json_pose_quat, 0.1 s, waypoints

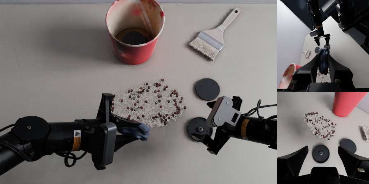R 253 -182 64, 37 60 -71, 87 -50 3, 93. L 184 8 203, 19 -86 -48, -81 14 -57, 25. Camera -2 -8 850, 40 1 -92, 0 -100 -1
{"right": {"position": [0.253, -0.182, 0.064], "rotation": [0.178, -0.798, -0.467, -0.337], "gripper": 0.093}, "left": {"position": [0.184, 0.008, 0.203], "rotation": [0.165, 0.445, -0.736, 0.484], "gripper": 0.025}}

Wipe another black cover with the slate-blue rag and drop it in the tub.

{"right": {"position": [0.248, -0.181, 0.062], "rotation": [0.191, -0.797, -0.467, -0.332], "gripper": 0.094}, "left": {"rotation": [0.164, 0.443, -0.734, 0.488], "gripper": 0.000}}
